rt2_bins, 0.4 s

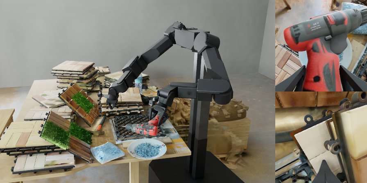R 529 -101 86, 5 -30 -95, -51 -83 24, 0. L 417 396 187, 50 23 -83, 42 -91 1, 57. Camera 984 1687 878, -32 -88 -34, -94 34 0

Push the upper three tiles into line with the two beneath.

0 127 125 134 126 129 124 255 128 128 128 128 128 128 213
